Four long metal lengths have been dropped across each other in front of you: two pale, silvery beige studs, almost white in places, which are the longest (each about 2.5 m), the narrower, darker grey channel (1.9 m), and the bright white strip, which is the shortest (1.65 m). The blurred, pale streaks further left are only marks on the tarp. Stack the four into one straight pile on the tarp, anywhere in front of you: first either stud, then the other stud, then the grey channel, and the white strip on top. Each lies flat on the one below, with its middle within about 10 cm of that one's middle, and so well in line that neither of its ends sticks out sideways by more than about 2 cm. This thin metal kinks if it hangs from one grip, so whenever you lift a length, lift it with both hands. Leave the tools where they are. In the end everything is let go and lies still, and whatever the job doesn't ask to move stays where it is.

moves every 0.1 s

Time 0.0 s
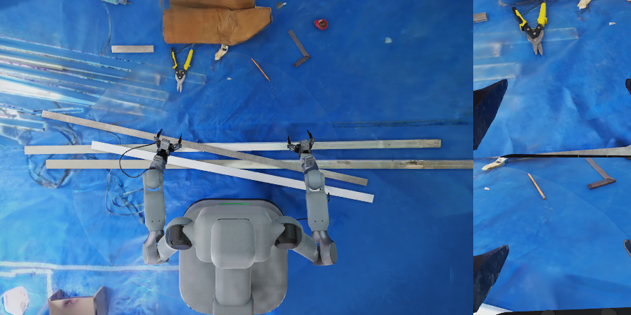C592 R580999264480559578597498526102e602979117 L417999264523556580596499473102e408988115

R499503497499498499467 L497503500499502502468
R497505494498496497467 L494505499498505503468
R496509490496494495476 L490509499497508505476
R493512487494492495493 L486511499496510507493
R492514484493490494500 L483515499495513509500
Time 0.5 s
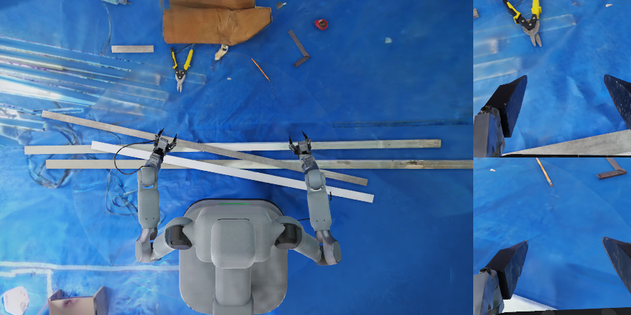C592 R579999260477565573593494535070e606976119 L414999263528562573592506461070e399985119

R491516482492489493500 L481516499494515510500
R490517480492489492500 L479518498493515511500
R489516480492488492500 L479518499494515511500
R489516480492488492500e522483516 L480518499494515510500
R490516482492488492500e522483519 L479519498493515510500
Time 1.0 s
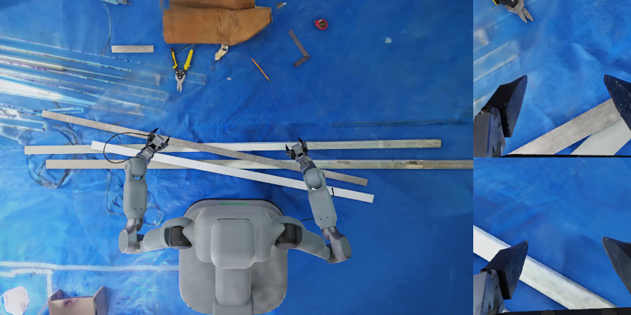C592 R575999250474578557583488554070e616969125 L404999261533575557575515436070e383977132

R490517481492488492500 L478518498493516511500
R490517481492488492500 L478518498494516511500
R489516481492488492500 L478518499494515511500
R489516482492488492500 L479518498493515511500
R489516482492488492500e513492525 L479517499493516510500
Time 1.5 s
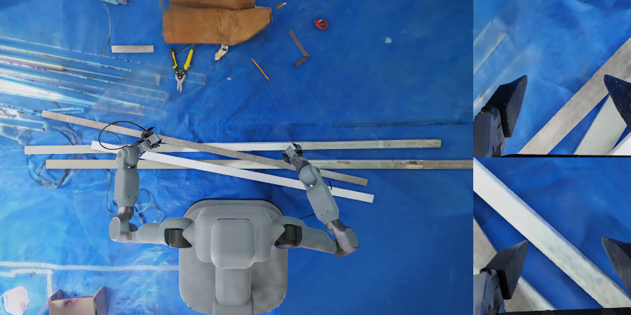C592 R570999240476589540568486572070e622965134 L394999260532587538550519415070e374971146

R490516481492488492500e511493526 L479517500494516510500
R491516481492487492500 L478517499494515511500
R490516481492488492500 L479517499494515511500
R491516482493488492500 L479516500494515510500
R490516482492488492500 L479517500493515510500
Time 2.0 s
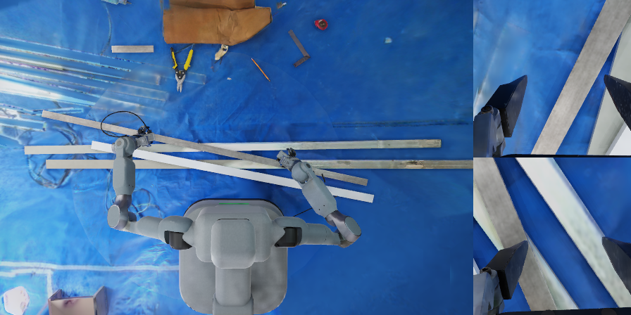C592 R566999231483596523549488587070e625965146 L383999258522595520520516403070e373970160

R492517481493487494500 L480517499493515510500
R496510490495493494500 L489510501496509506500
R496510488494494493500e520453583 L489510500497508506500
R495512487493493491500e517434625 L486513499495512508500
R507515480491490487500e507431634 L487513499495512507500
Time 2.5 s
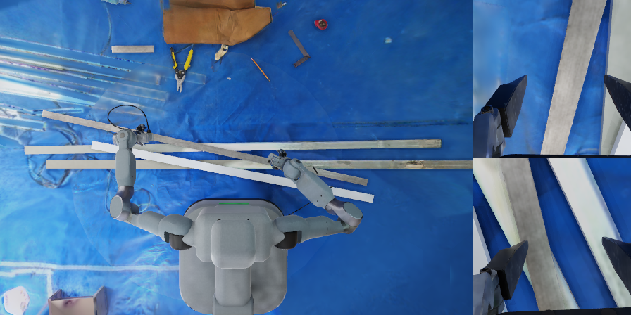C592 R553999227480597515536493593070e627961165 L376999258511599508497508400070e375972169

R527519474491491483500e497435622 L489510501496509506500
R542517478492494482500e495441598 L492506499498505504500
R549515481493494482500e491448584 L496505500498504503500
R547512486494494483500e488457569 L494505500498505503500
R537509490496494487500e486469553 L495505501498505503500
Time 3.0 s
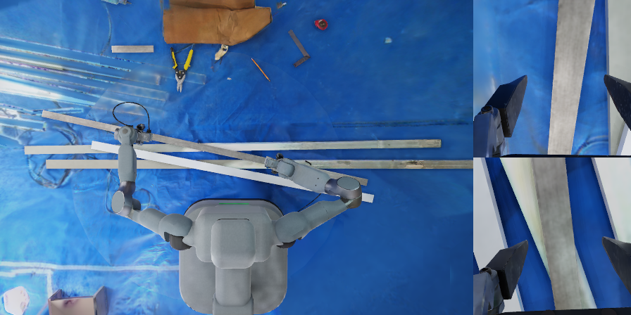C592 R557999219493600504527498596070e625949194 L371999257505600503486504401070e377972174

R521506496498494491500 L494505500498504503500
R505505496498495496500 L495505500498504503500
R499505495498496497500 L495505500498505503500
R500504496498498498500e488495520 L497504500499504502500
R500502499 L499502500
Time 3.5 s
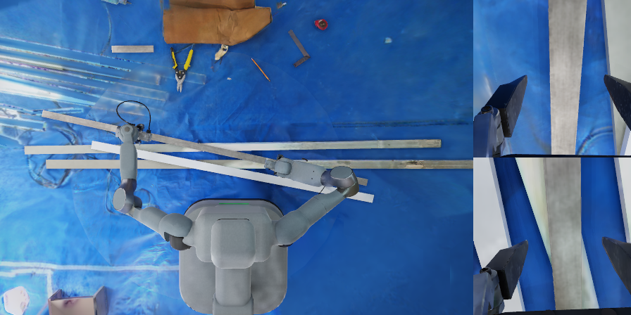C592 R560999217500600500521500598070e619944206 L369999257500600500480500402070e378973177

R502501502
hold
hold
hold
R500503500 L500504500
R500506500 L500507500
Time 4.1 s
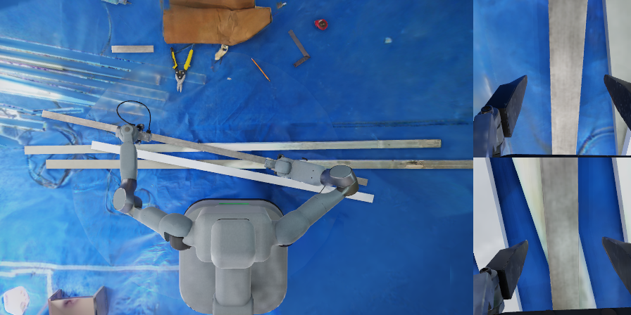C592 R560999218500600500521500598070e618944207 L369999257500600500479500402070e379973177

R501508499e490499513 L500509499
R501509499e488497517 L500509500
R502508501 L500509499
R503508500 L500508500
R501508499 L499508499
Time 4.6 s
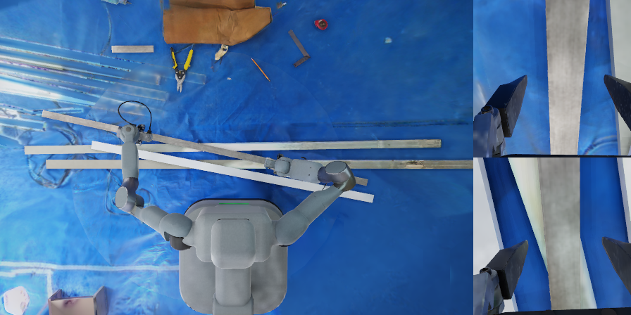C592 R560999218500600500521500598070e615944212 L369999257500600500479500402070e381975178

R501509498e487499515 L500508500
R500509499e484498518 L500509499
R503508501 L500508500
R503505500 L500505500
R501505499e490499511 L500505500
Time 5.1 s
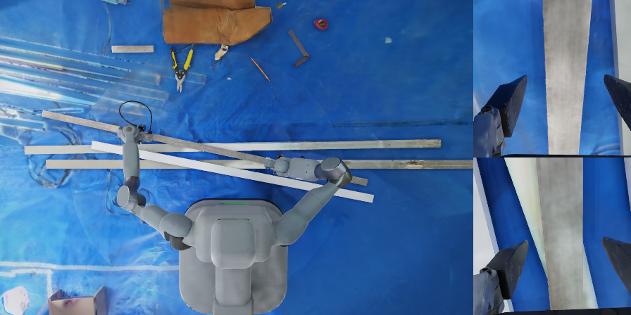C592 R560999217500600500521500598070e610944216 L369999256500600500479500402070e382976179

R500506499e486499514 L500506500
R502505501 L500505500
R503505500500499499500 L500504500
R501505500 L500504501
R500503499500499500460e492499507 L500503500499499500460
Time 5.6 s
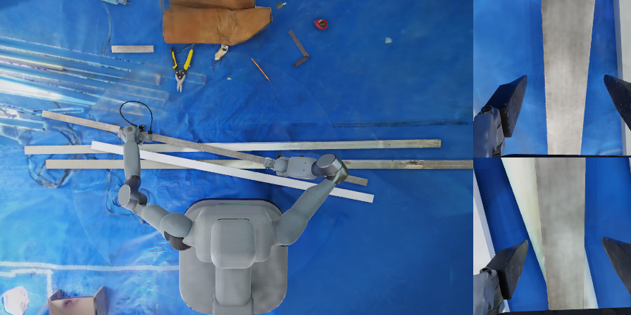C592 R560999217500600500520500598065e607944220 L369999256500600500479500402065e383977180

R500501499500500500460e493498507 L500501500500499500460
R501500500500500500460 L500500500500500500460
R500500499500500500460 L500500500500500500460
R500500499500500500462 L500500500500500500463
R500500499500500500462 L499500500500500500463
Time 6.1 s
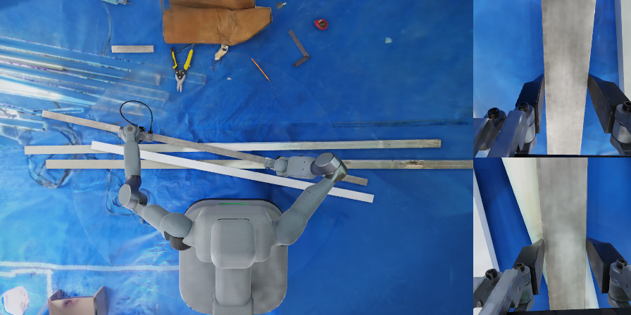C592 R560999217500600500520500598038e605943222 L369999256500600500480500402038e383977180

R500500499500500500462 L499500500500500500463
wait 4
R500494500 L500493500
R500487500 L500487500
R503480507500499500490 L502479503
R506476515e498472509 L504475505501499500490
R512484526501497500490e493473513 L509482508501497500490
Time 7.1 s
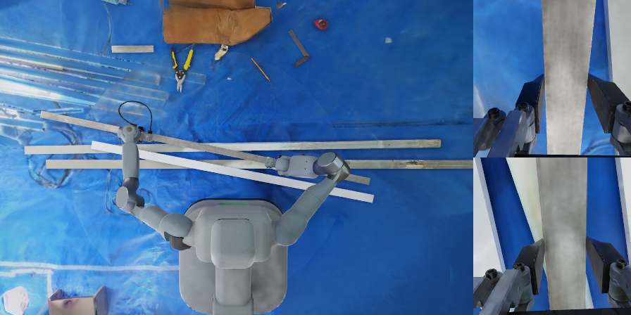C592 R561999220499600499519501598038e606937223 L370999256500600499481499402038e381975178

R516492534501496499490 L512491509501496500490
R517497532501496499490 L513496508501497499490
R517499532501497499490 L513496509501497499490
R517499534500496500490 L513497509500497500490
R520499539501496499490 L515497511501496500490
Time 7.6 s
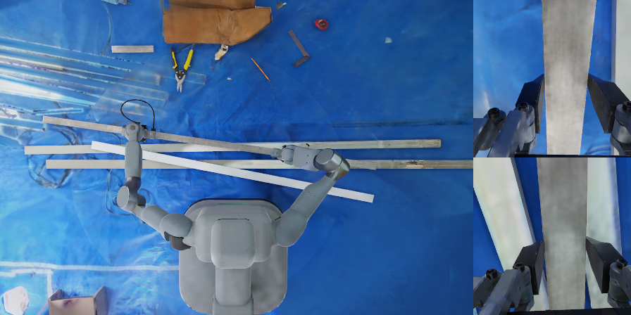C592 R569999234499600499512501599038e603931226 L375999258499600499487499401038e382977179

R514499528 L511496510
R512499526501498499490 L510496508501498499490
R514499530500497500490 L512497507500497499490
R519499541501496499490 L516497511501496499490
R513499530 L511496509501497500490
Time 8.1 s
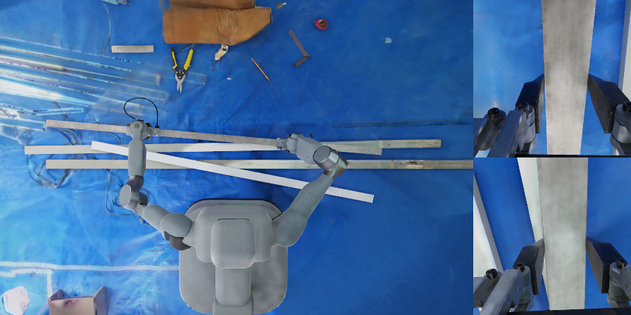C592 R575999247500600499507501600038e600930229 L380999261500600499493499400038e384978180

R513499528501498500490 L511496508501497500490
R514499532501497500490 L513497508500497500490
R519498540502496499490 L517497511501496499490
R513498528e499504500 L511496509
R512500527501497500490e499507500 L511498507501498499490
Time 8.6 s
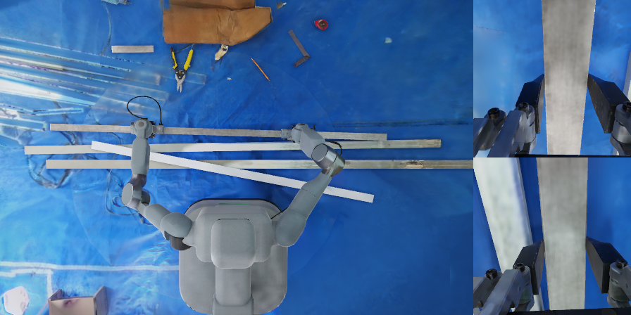C592 R581999259500600500501500600038e598931230 L386999263500600499498499400038e387980182

R513502530500497500490 L513499508500497500490
R516502536501497499490 L515500510501496500490
R510509527 L510507509
R505515517 L505513506
R504516510 L504514503
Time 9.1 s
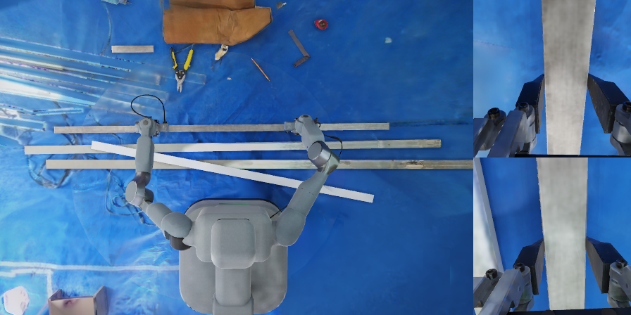C592 R586999269500600499498501600038e594938231 L390999265500600499502499400038e390982184

R503510509 L503509503
R502507508 L502507504
R500507506 L501507504
R500507505 L500507502
R500506505 L500506502
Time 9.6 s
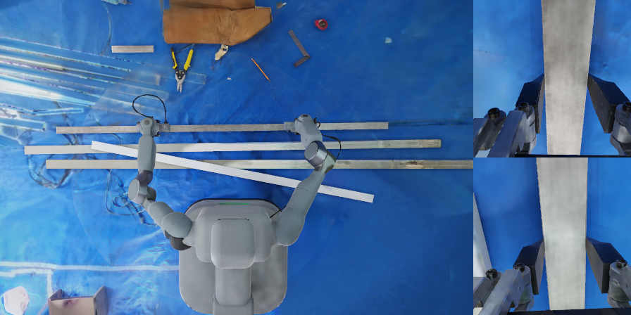C592 R586999270500600499498501600038e592943231 L391999265500600499502499400038e393984186

R500503506 L500503503
R500503506 L500503503
R500505506 L500505503
R500504505 L500504503
R501500505 L501502502
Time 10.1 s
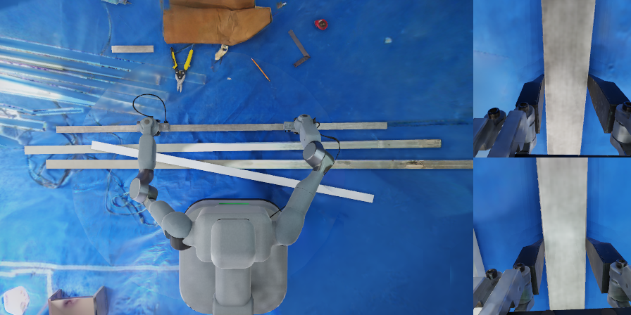C592 R586999270500600500498500600038e591946231 L391999266500600500502500400038e394984187

R501498505
R501498504
R501498504e504501498
R501498504
R501498503
R501499503
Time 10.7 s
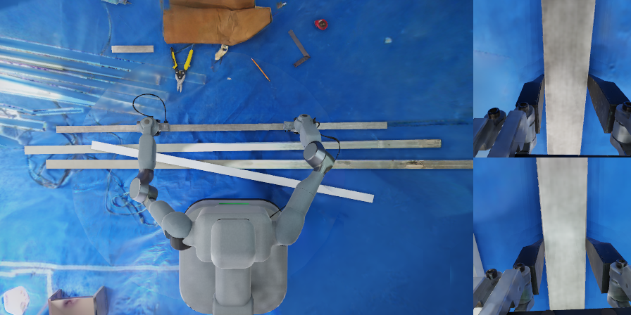C592 R586999270500600500498500600038e591946230 L391999266500600500502500400038e394984187

R501499503
R501499503
R501499502
L501501499
L501501499
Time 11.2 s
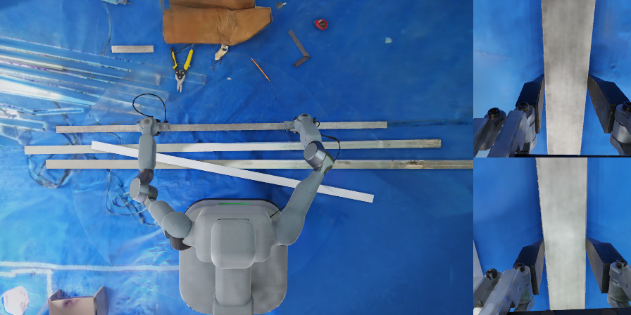C592 R586999271500600500498500600038e591946230 L391999267500600500502500400038e394984187

L501502499
L501502499
R501500500500499500538 L501502498500499500539
R501500500500499500538 L501502498500499500539
R500500499500499500534 L502501498500500500535
R496502495499499500516 L502500500500500499516
R497502495
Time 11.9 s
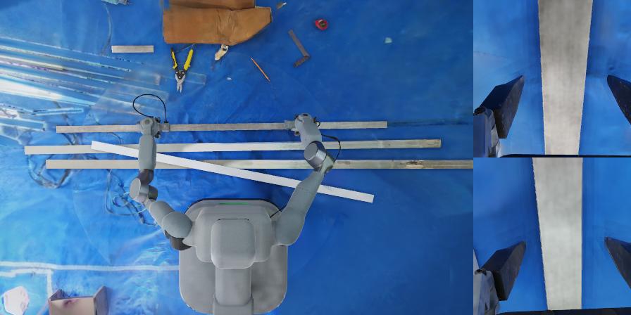C592 R587999272500600501498499600075e592946230 L391999266500600500502500400075e394984187

R498502497
R498502498
R499501498
R500492500 L501491501
R500484500 L501484501
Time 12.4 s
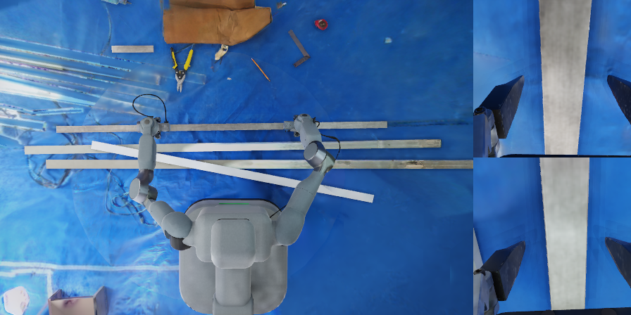C592 R586999271500600500497500600075e592944230 L391999266501600500503500400076e393984186

R501473502 L499472500
R500466500 L499465499
R498466486500501500500 L503465493500502500500
R496469472500502501500 L507469485500503500500
R495483460499503501500e529479482 L510484478500504500500
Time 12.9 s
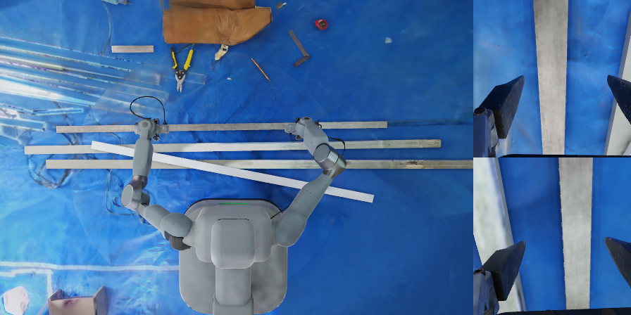C592 R587999265501600500499500600075e601930228 L392999263500600500501500400076e385980179

R494494459e526491482 L511495478501504500500
R491499462500503501500 L510501478
R491499464500503501500 L508500478499502500500e488491486
R493499464500503501500 L508500479500503500500e487489488
R495500463 L507500478500504501500
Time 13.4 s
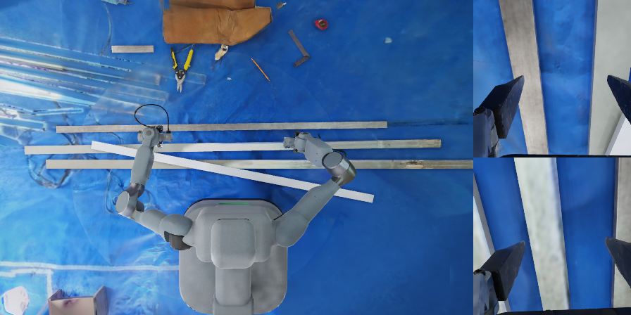C592 R584999246501600501504499600075e610927221 L397999253501600500496500400076e380976171

R496500462499503501500 L509502476499503501500
R496499462499503500500e517501482 L510501477499503500500
R496499462499503500500e517502482 L509501478500503500500
R493500463500503501500 L508500478500503500500
R493500463 L509500478500503500500
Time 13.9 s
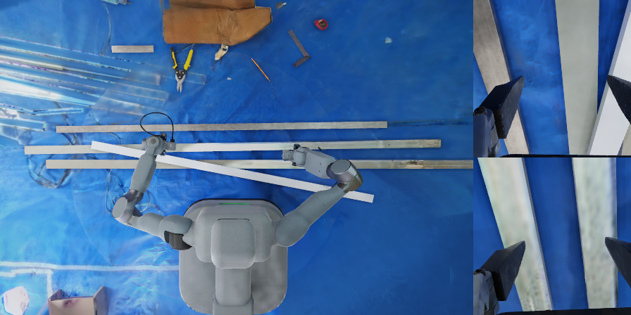C592 R583999229501600501508499600075e617928213 L402999242500600500492500400076e376974164

R495501462499502500500 L508500479500503500500
R496502461499503500500 L508500478
R496502461499503501500 L508500478499503500500
R496503460499503501500 L508500479499503500500
R497503461499503500500 L508500479500503501500
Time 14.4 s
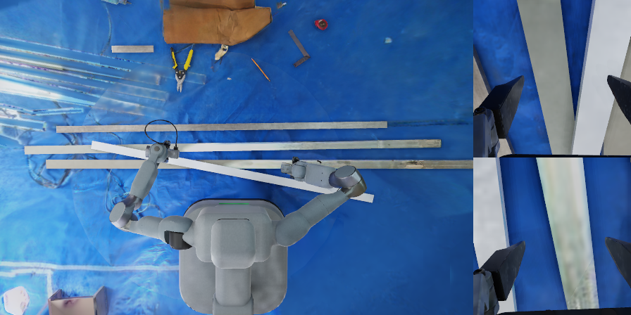C592 R581999212500600501512499599075e622930207 L406999233500600500487500401076e374971159

R497503461499503500500 L508501477500503501500
R497503463 L509501478500503500500
R498502475e499504501 L505500486
R498502480499502500500e497502504 L503500488
R498501484 L502500489499502500500
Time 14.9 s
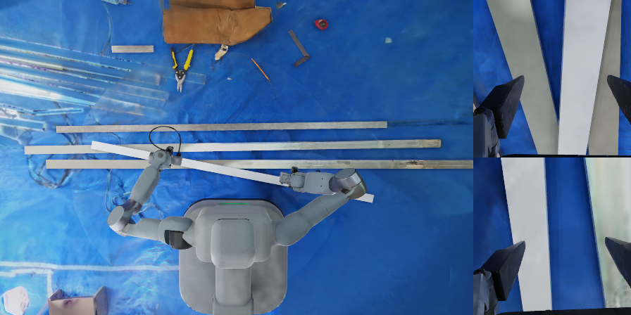C592 R580999199500600500516500599075e623932205 L409999226500600500484500401076e372969155

R498501482 L503501489
R499501484 L502500491
R500501487500501500500 L501500491
R500501489e496502505 L500500493
R500501490e494501508 L501501494500501501500
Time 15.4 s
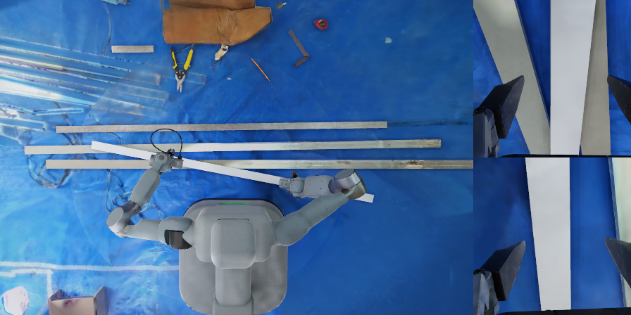C592 R579999192500600500517500599075e623934205 L411999222500600500483500401076e371967153

R499500492500501499500 L501501495
R500500493 L501501494
R499501493 L500500495
R499500497e497500505 L499500496
Re497499505 L498500497
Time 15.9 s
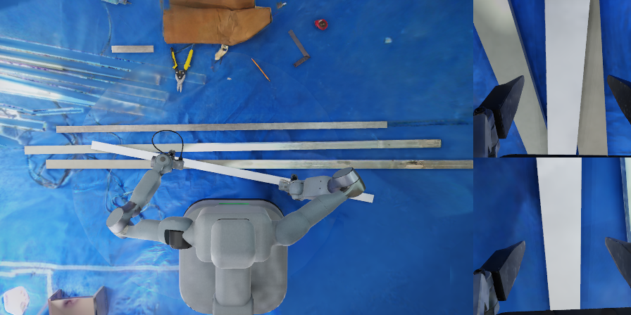C592 R579999189501600500518499598075e622935206 L412999221500600500482500402076e371967153

L498501498
L498501499
hold
L498500499
hold
R500504500 L499504499
R500508500 L500508499
R500510500 L501510499
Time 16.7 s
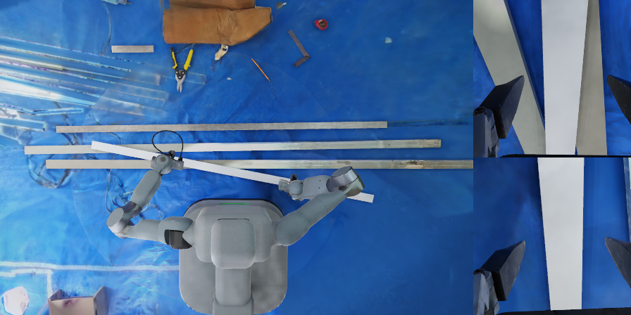C592 R579999189501600500518500598075e621936207 L411999220500600500482500402076e372968153

R500510501 L501510500
R500510501e492506509 L500510501
R501510501e491506509 L501510500
R502509499 L501509500
R503510497 L501509500
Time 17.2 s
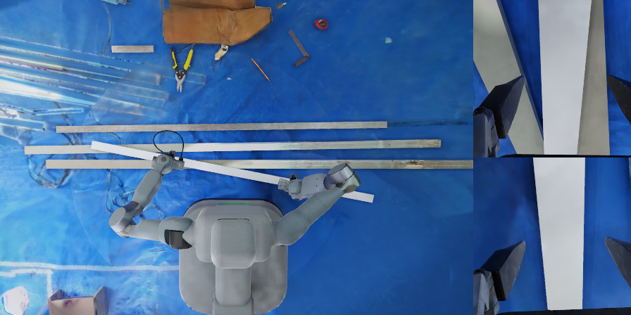C592 R579999189501600500518500598075e618940210 L411999220500600500482500402076e373970153

R501510498 L500509501
R500509501 L501509501
R500506501 L501506501
R500506501 L501506500
R500507501 L501507501
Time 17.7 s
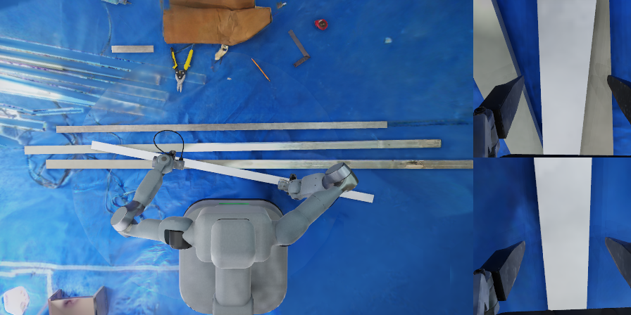C592 R579999189501600500518500598075e616943211 L411999220499600500482500402076e375972153

R500507501 L501506500
R500506500 L501505501500501499500
R500506500 L501505501
R500504501500500501460e496502504 L501504501500500500460
R500502501500500501460e497500504 L501502501500500500460
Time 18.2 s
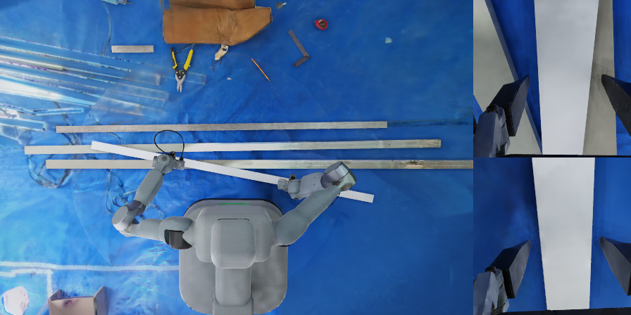C592 R578999189500600500518500598056e615945212 L411999220500600500482500402056e376974153

R502500500500500500460 L501500501500500500460
R502500500500500499460 L501500500500500500460
R502500500500500499460 L501500500500500500460
R501500500500500500460 L500500500500500500460
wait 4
R501494500 L500495500
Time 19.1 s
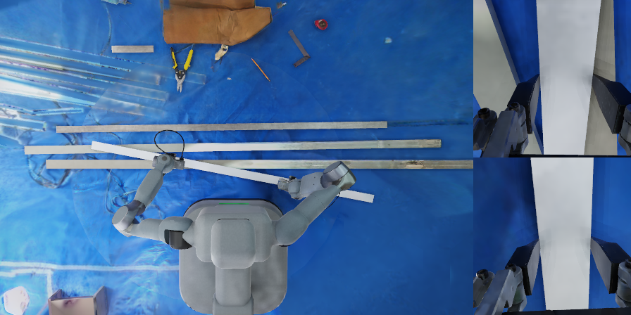C592 R579999189500600500518500598047e615944212 L411999220500600500482500402047e375973153

R501488500 L500490500
R500479500 L499483498
R499473500 L498479496
R499478501500497500490 L496483482500497500490
R500485502500494500490 L495489469500494500490
